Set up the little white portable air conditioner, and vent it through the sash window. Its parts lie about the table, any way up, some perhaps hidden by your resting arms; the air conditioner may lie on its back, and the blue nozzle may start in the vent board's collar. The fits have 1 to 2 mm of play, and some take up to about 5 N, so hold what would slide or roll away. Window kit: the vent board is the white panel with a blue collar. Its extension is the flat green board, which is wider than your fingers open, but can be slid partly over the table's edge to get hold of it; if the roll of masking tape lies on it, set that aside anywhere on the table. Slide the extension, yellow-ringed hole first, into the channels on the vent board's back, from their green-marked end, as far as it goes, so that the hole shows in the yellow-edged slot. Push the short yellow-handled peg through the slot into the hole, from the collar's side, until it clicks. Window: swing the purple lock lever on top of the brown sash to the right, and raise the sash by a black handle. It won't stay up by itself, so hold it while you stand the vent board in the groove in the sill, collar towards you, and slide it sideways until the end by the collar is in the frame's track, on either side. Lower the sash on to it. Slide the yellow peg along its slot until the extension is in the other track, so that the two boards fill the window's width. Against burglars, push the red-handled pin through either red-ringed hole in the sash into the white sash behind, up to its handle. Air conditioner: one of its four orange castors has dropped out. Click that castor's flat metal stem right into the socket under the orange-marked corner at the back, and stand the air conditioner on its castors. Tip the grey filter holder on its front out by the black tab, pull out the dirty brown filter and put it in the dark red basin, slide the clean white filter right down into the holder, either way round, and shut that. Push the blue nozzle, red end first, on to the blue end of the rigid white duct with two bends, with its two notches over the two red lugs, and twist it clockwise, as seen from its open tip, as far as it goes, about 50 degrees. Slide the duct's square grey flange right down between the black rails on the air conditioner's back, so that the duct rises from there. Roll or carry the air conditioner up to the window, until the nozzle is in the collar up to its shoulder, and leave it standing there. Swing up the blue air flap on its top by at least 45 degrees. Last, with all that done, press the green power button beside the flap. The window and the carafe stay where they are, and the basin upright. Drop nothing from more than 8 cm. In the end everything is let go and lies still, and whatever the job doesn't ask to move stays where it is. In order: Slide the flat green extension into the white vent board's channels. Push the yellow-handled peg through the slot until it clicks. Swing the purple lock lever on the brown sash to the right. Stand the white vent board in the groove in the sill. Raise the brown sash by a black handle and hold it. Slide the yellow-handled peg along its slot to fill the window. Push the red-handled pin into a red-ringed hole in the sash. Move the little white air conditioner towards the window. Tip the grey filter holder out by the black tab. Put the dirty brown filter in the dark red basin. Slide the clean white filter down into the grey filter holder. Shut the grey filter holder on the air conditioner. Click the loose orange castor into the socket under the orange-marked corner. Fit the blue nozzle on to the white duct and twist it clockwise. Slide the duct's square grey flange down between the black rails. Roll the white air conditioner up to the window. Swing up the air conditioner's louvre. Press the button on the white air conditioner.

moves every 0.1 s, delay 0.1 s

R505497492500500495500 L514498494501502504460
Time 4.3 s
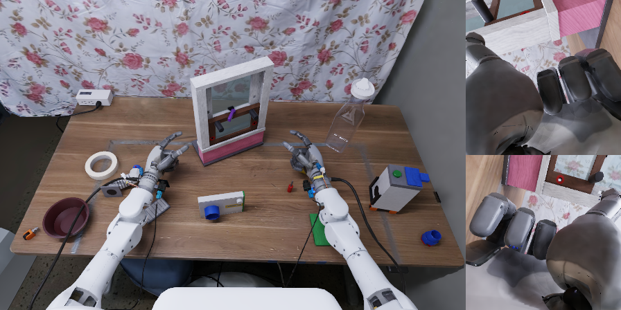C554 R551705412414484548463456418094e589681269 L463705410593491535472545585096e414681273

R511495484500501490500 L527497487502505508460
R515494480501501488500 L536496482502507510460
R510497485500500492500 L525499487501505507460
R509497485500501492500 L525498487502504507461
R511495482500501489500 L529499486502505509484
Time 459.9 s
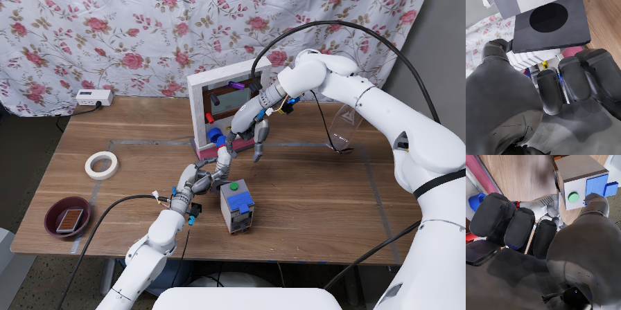C554 R513670373512591461584469455052e589610324 L495693380595505531471547583038e420685245

L504505499506491486490
L504507499505492486490
L504505500505492485490
L504504501506491485490
L504504501503495492490
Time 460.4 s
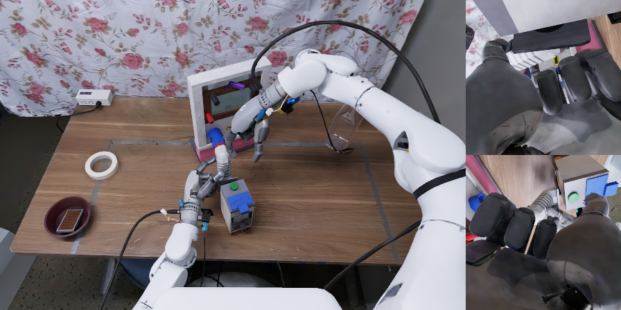C554 R513670373512591461584469455052e589610324 L496692380587478544469545584038e432689242

L503504501
hold
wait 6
L500502498500499500490
L501504496499498500490
L502504496
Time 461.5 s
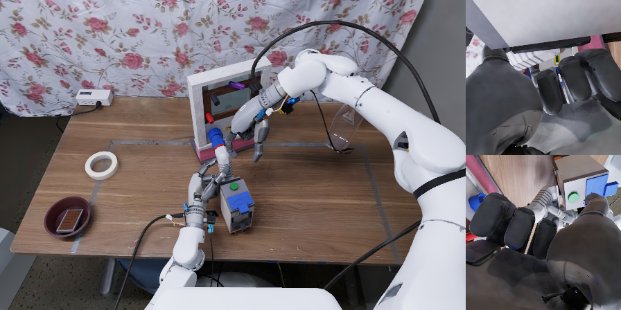C554 R513670373512591460584469455052e589610324 L497694380585474547468545583038e437690242

L503503497
L503500498
L502500498
L502500498
L502501499
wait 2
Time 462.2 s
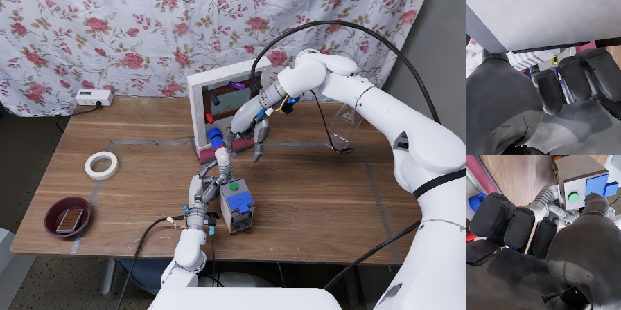C554 R513670373512591460584469455052e589610324 L497695379584474547468546583038e438690241

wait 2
L502501498
L503501496
L503501495
L502502495500501501490
L501501496
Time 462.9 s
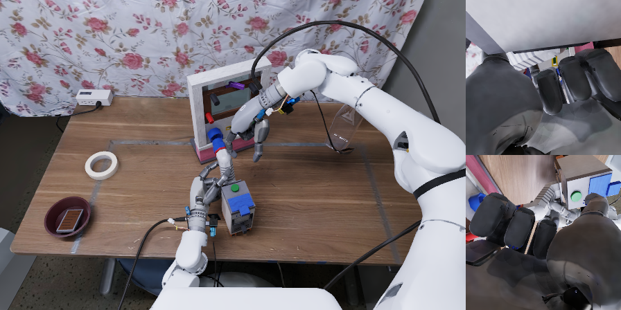C554 R513670373512591460584469455052e589610324 L498695378584474547468546583038e438689241

L501500496
L501500497
hold
hold
hold
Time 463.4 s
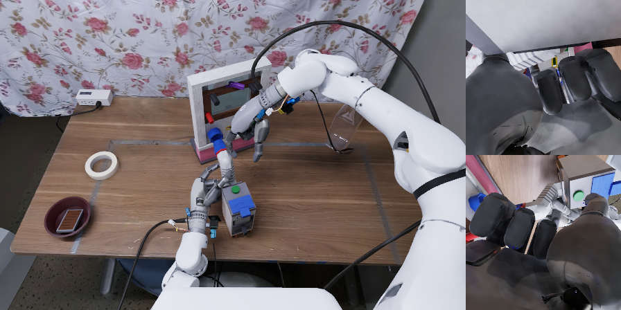C554 R513670373512591460584469455052e589610324 L499695377585475547468546583038e438689240

hold
L499502500
L499505500
L500507500
L500508501
L501506501
L501505501
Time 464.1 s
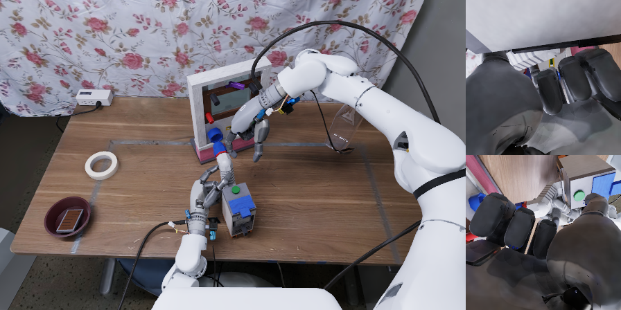C554 R513670373512591460584469455052e589610324 L498698377585475547468546583038e438689240

L501505501
L501505502
L501506502
L500505501
L500503501
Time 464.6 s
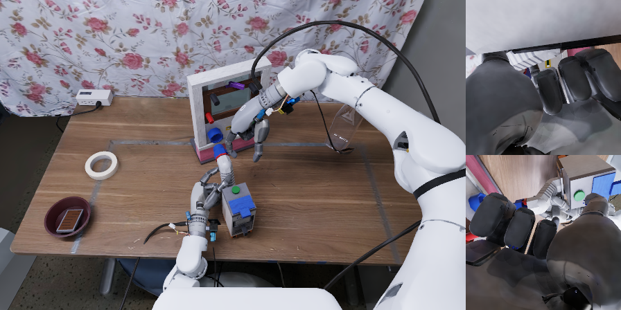C554 R513670373512591460584469455052e589610324 L498701377585475547468546583038e439690241

hold
hold
L501499501
hold
hold
hold
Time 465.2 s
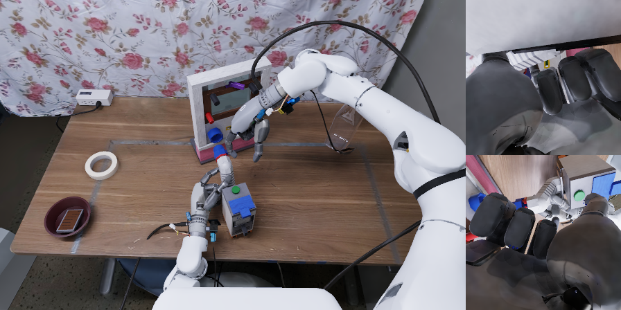C554 R513670373512591460584469455052e589610324 L498702377585475547468546583038e439690242

hold
L500503500
L500506500
L500506500
L500506500
L500506500
L500506501
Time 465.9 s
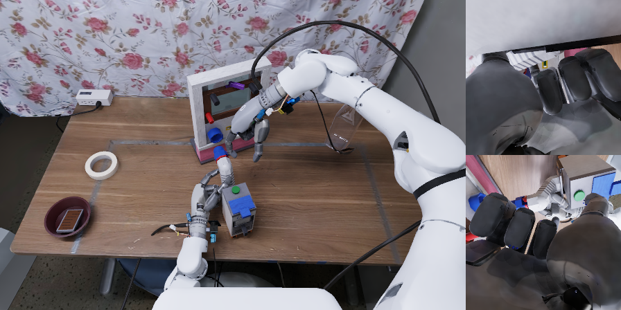C554 R513670373512591460584469455052e589610324 L498704377585475547468546583038e440690243

L500506501
L500506500
L500505500
L500506500
L500507500
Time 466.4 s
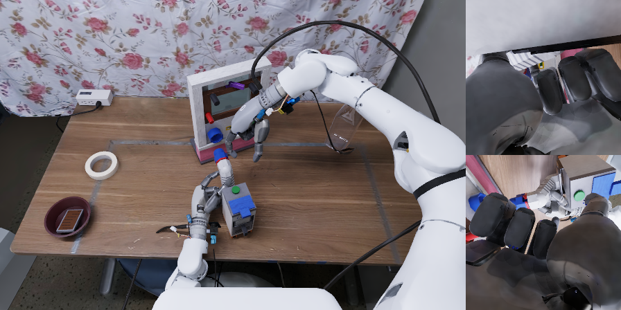C554 R513670373512591460584469455052e589610324 L498707377585475547468546583038e441690244

L500506500
L500506500
L500506501
L500506501
L500506500
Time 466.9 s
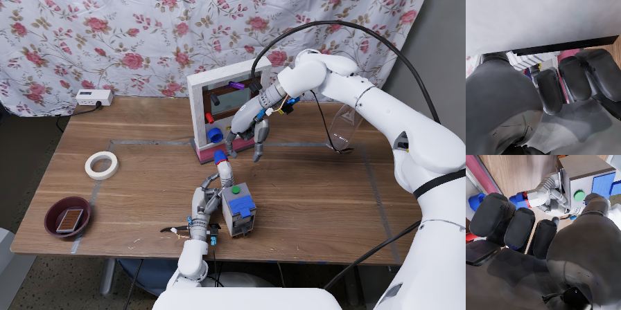C554 R513670373512591460584469455052e589610324 L498710377585475547468546583038e442690245

L500507500
L500506500
L500503500
hold
hold
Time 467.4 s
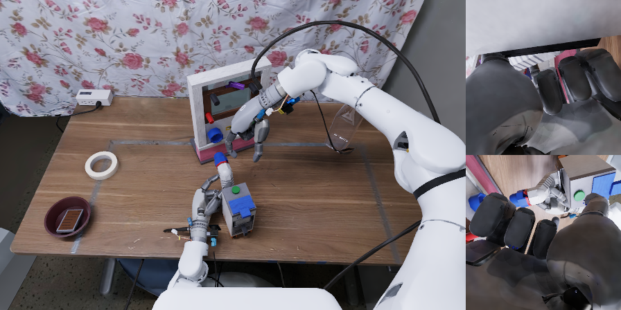C554 R513670373512591460584469455052e589610324 L498712377585475547468546583038e442690246

hold
L498495505
L497491509
L496477508
L495466506
L495463503501499501490
L496467501501499503490
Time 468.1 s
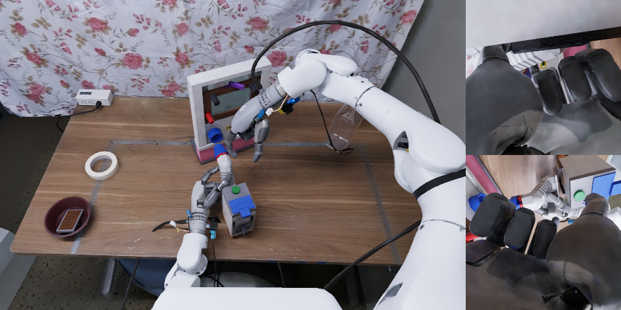C554 R513670373512591460584469455052e589610324 L498702380585475547468546583038e440690245

L496476500502500508490
L496482499503501511490
L494491499503501515490
L494496498504501518490
L494498498505501520490
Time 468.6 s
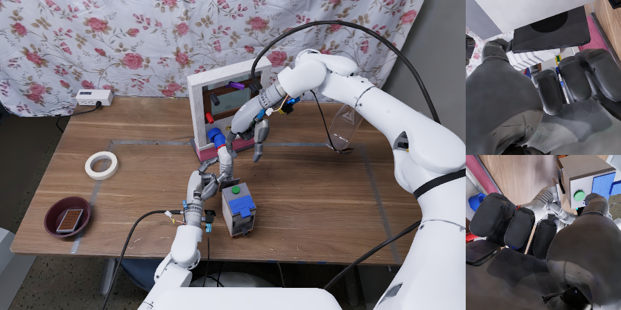C554 R513670373512591460584469455052e589610324 L498693380589488544462536585038e433689243

L495499498505501520490
L495499498505502519490
L495498497504502519490
L494498498505501520490
L495497498505501520490
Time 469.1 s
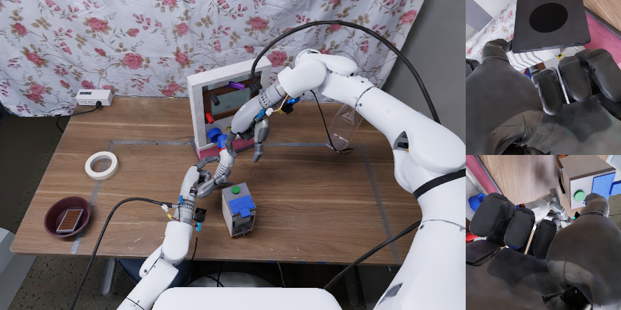C554 R513670373512591460584469455052e589610324 L497693378589516542456514589038e423686243

L495499498505501520490
L496497497505502520490
L497497497505502519490
L497496498505502519490
L498497497505502520490
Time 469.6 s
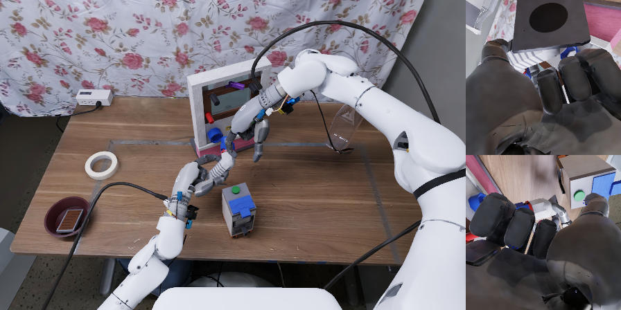C554 R513670373512591460584469455052e589610324 L495693377580543542458491590038e414683245

L498497497505502520490
L499497497505502519490
L499497497505502519490
L499497497505502519490
L499497497505502519490
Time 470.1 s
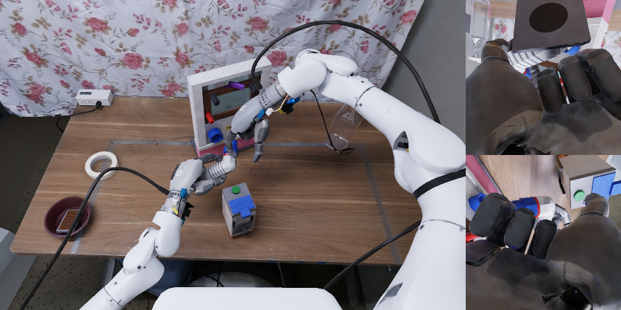C554 R513670373512591460584469455052e589610324 L494693376562564544468470590038e406679249

L499497497505502519490e483488515
L499496497505502520490e484488516
L499496497505503520490
L500496497505503519490
L492495489504502514490
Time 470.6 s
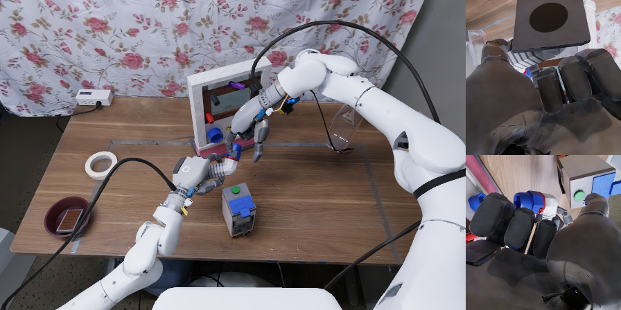C554 R513670373512591460584469455052e589610324 L493692374539579548485453587038e399674255

L488493481502501508490
L487496482501500505490
L490498488496500496490
L491498491492500488490
L491495495491500486490
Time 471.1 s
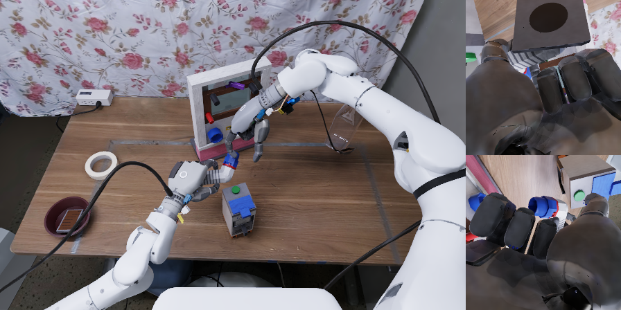C554 R513670373512591460584469455052e589610324 L489691367536581545489455589038e393668253

L492495498491500485490
L492495499491499485490
L491497500490499485490
L491498499490499484490
L491498500490499484490
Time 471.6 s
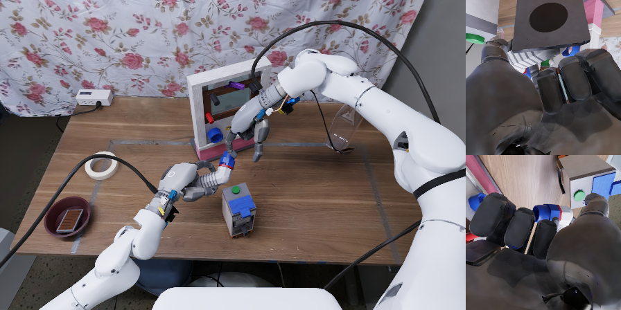C554 R513670373512591460584469455052e589610324 L488690365559575529481478596038e392666247

L491499500489499484490
L491499500489499485490
L491498500490499485490
L492499499490500484490
L492500499489500484490
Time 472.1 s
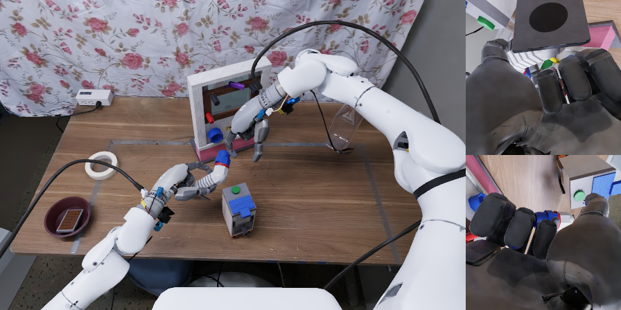C554 R513670373512591460584469455052e589610324 L486689363580559515479504598038e395668242

L492501499489499485490
L493499499489499485490
L494500499489499484490
L493500499489499484490
L493501498489500484490
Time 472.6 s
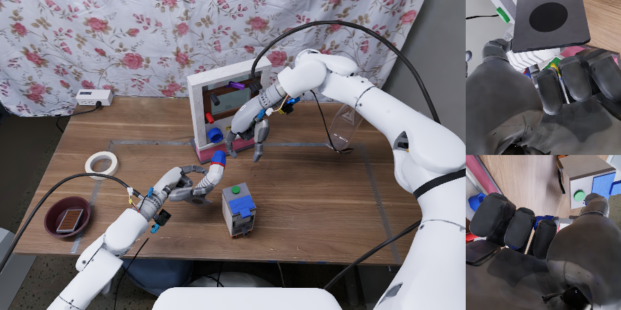C554 R513670373512591460584469455052e589610324 L485688362594535504485529594038e399671238

L494501500494500491490
L495502502
L497500501
L498500501
L498500501
hold
R496500497506498504507
R491501494512497508507
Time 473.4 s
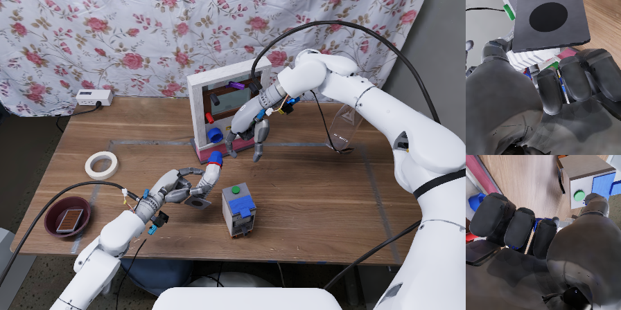C554 R512670373511592462584471454053e590610323 L483688361597525502489538592038e401673237

R490499491515496510500
R490499489515496510500
R489499489514495510500
R489499489514495510500
R489500490515496511500
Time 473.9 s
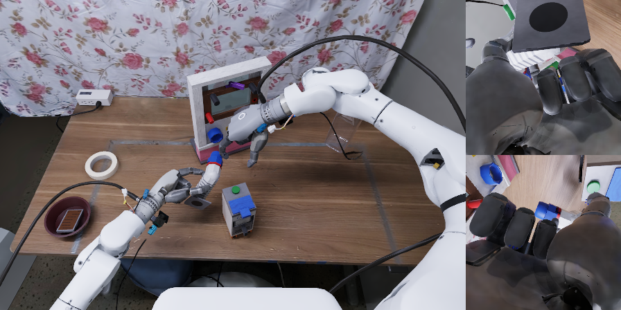C554 R507670370498599488590497456058e603612315 L483688361597525502488538592038e401673237

R489500489515496511500
R490501488514496510500
R489501489514495510500
R489501489514496510500
R489501489514496510500
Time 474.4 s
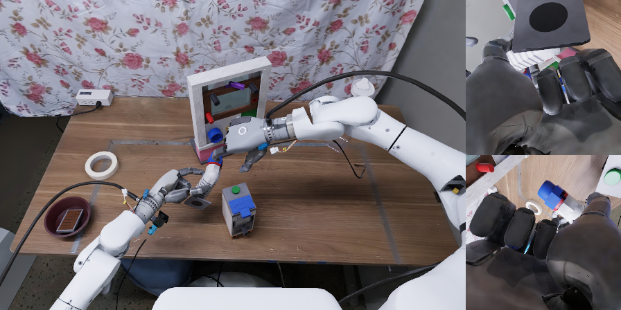C554 R502670367481597516591524467058e612617305 L483688361597525502488538592038e401673237

R494501491508497506500
R495501492506498505500
R494500496509498506500
R494501494509498507500
R494502494508498506500
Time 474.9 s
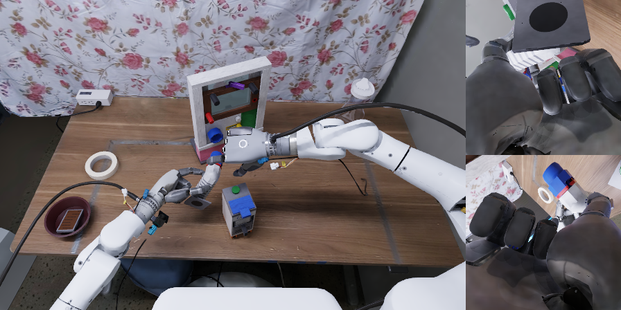C554 R498670364468590531589539477058e617622299 L483688361597525502488538592038e401673237

R495502494508498506500
R494502494508498506500
R496502495506498504500
R498501496502499502500
Re501506497
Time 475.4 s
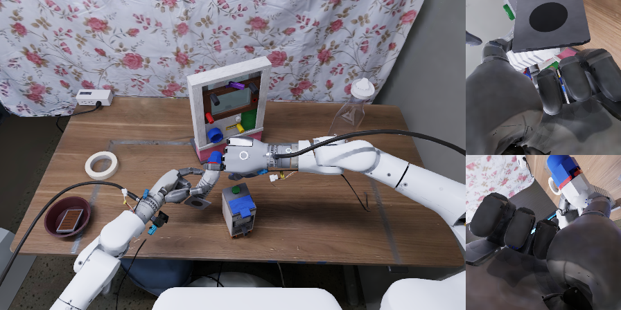C554 R495671362460582541586549486058e619625295 L483688361597525502488538592038e401673237

Re500505497
hold
hold
hold
hold
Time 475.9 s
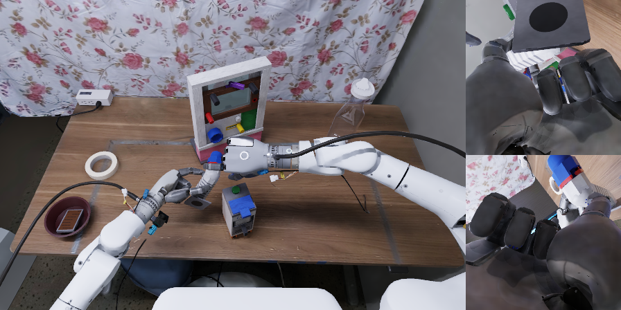C554 R495671362459581541586550486058e618627294 L483688361597525502488538592038e401673237

R496511505500499502500
R492518508499498503500
R492522509497499503500
R495514505498499502500
R496512504
R495511504
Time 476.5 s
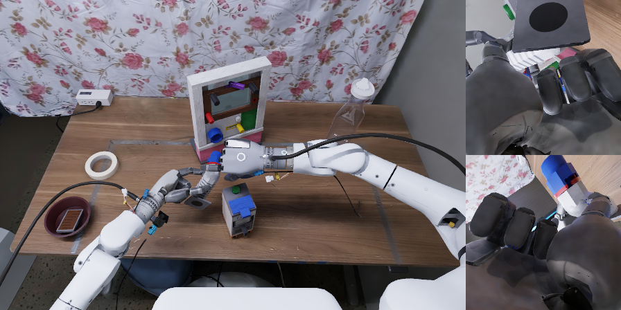C554 R492677365455580539584553488058e615631298 L483688361597525502488538592038e401673237

R495511504
R496508504
R497507503
R497507503
R496507503
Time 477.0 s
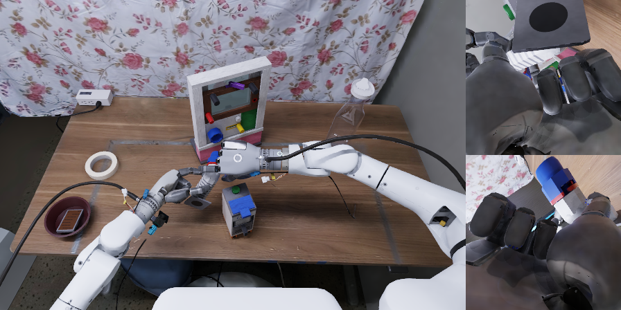C554 R490681366455580539584553488058e613633300 L483688361597525502488538592038e401673237

R496507504
R498505502
R499503501
hold
hold
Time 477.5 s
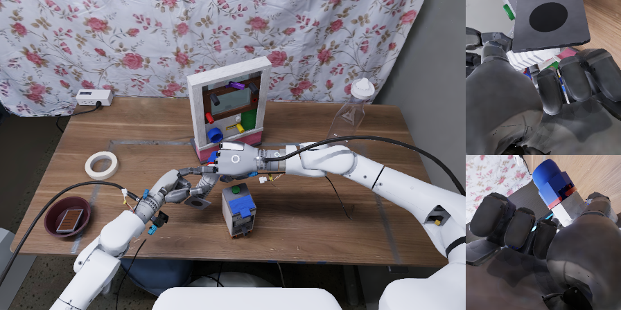C554 R489682367455580539584553488058e612634301 L483688361597525502488538592038e401673237

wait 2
R500501500500500500460
R499500499500500500460
R498499499500500500466
R498499499500500500466
R498499499500500500466
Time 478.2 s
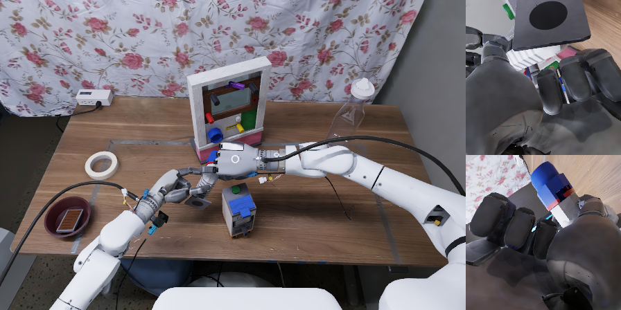C554 R489683367455580539584553488037e612635301 L483688362597525502488538592038e401673237

R498499499
R498499499
R499499499
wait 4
L501500499500500500519
L500500498500500500519
L500500498500500500517
hold
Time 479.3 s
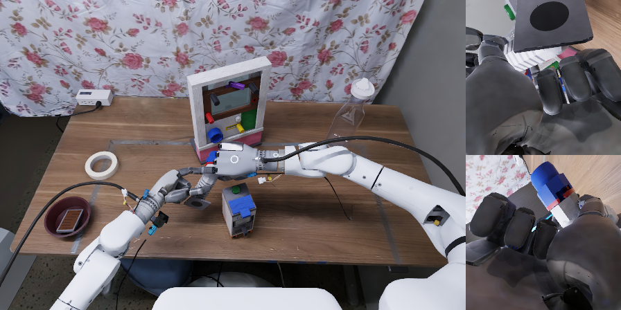C554 R488683367455581539584553488037e612635301 L483688361597525502489538592049e401673236

hold
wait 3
L486497499
L473493499
L465492500
L463493501
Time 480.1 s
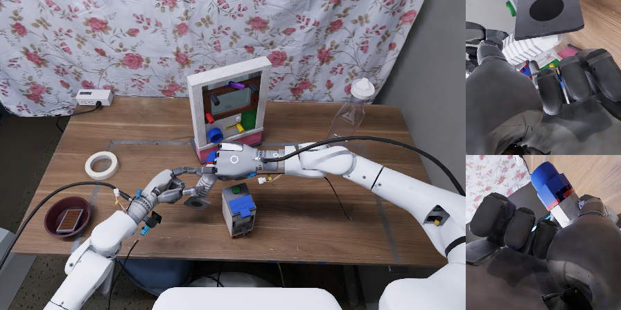C554 R488683367455580539584553488037e611634302 L478686360597524502489538592051e399671235

R495500508502494496490 L477497501
R491500516504488493490 L490500501
R489495523506486491490
R490494524506486490490
R496495523504487488490
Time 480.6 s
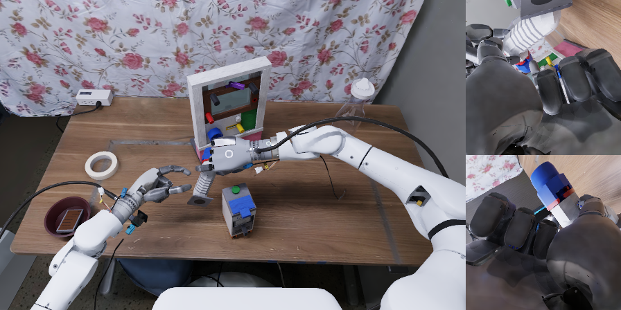C554 R486684372458583536590544504037e603631311 L470685361597525502488538592051e397669233

R501494523503489487490
R508494524503490486490
R511494523502491485490
R514496524502492484490
R513496523502493485490
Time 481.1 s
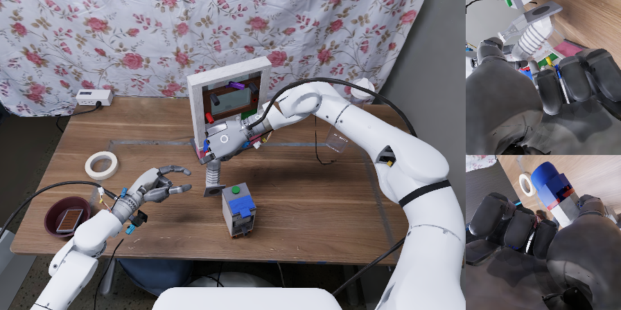C554 R490684382472591532595521524037e585619324 L470685361597525502488538592051e397669233

R508496515501496490490
R508500509501499493490
R512504507500499493490
R513505505500499492490
R506501503500500495490
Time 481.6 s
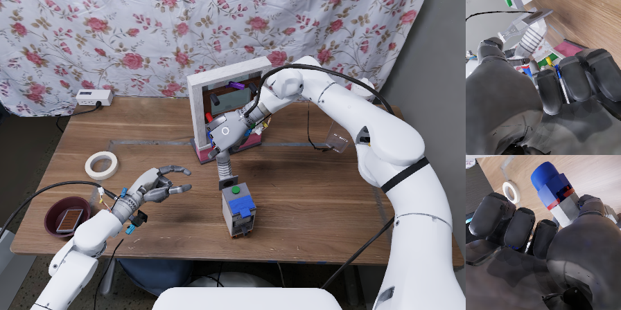C554 R496685388485594532595505530037e573611329 L470685361597525502488538592051e397669233

R503500498
R503501495
R503501493
R502501492
R502501492e511494497
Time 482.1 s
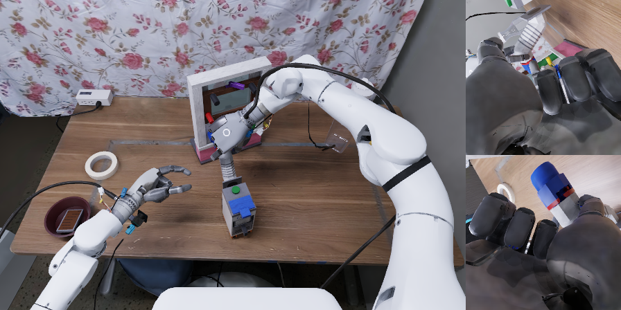C554 R497686386489594532596502529037e574610329 L470685361597525502488538592051e397669233

R502501492e510493497
R505501498
R503500500
hold
hold
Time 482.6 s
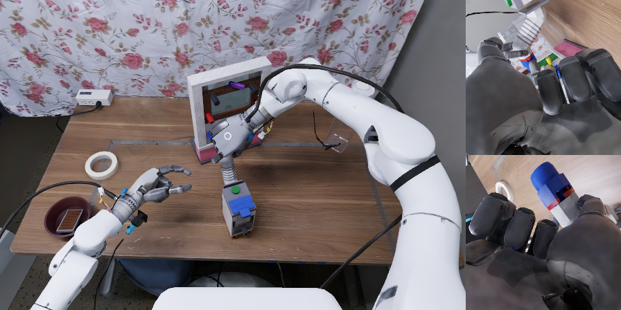C554 R498686384488594532596502529037e576609328 L470685361597525502488538592051e397669233

hold
R499501499500500501490
R498504497498500502490
R499504497
R500504499
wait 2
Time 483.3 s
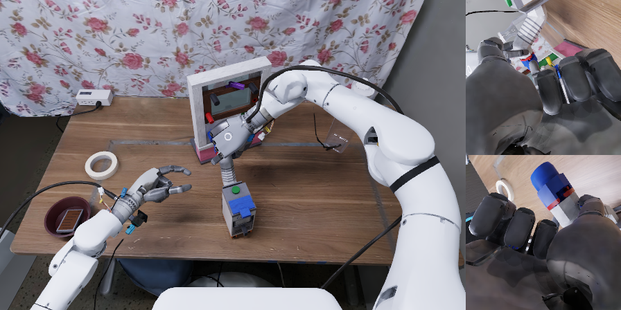C554 R498687383487594530596504529037e577609328 L470685361597525502488538592051e397669233

hold
R500502498
R500502496
R501502495
R501501495
R501500496
R501500497
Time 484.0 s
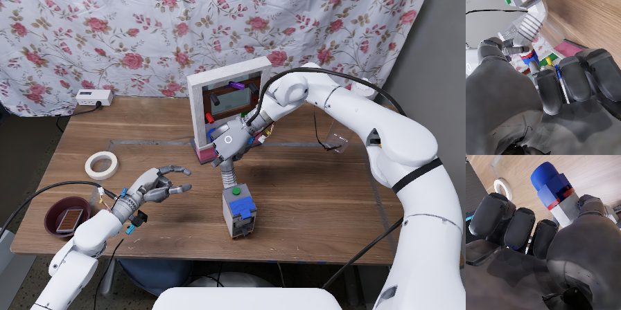C554 R498688382487594530596504529037e578610327 L470685361597525502488538592051e397669233

hold
hold
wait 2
R499501499
R499504499
R500506500
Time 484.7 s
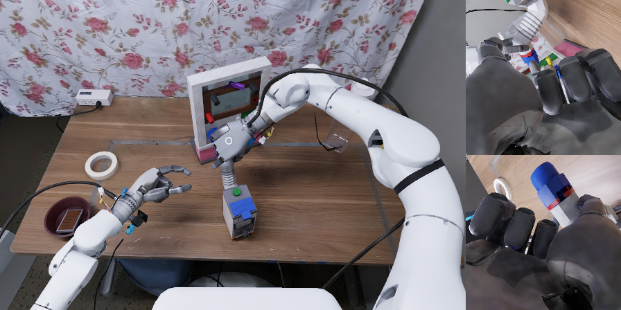C554 R498688381487594530595504529037e579610327 L470685361597525502488538592051e397669233

R500507500
R501508500
R501508500
R501508500
R501508500
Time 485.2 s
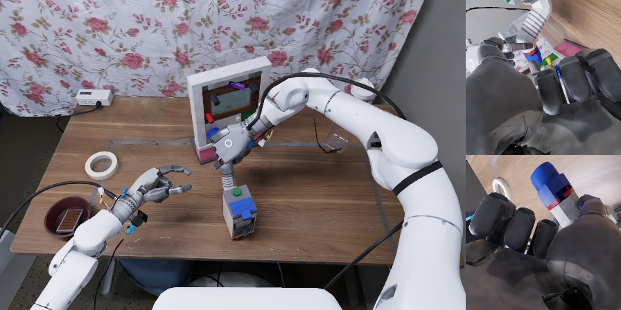C554 R498691381486594530596504529037e579612327 L470685361597525502488538592051e397669233

R500509499
R500509499
R500506500
R501503500
hold
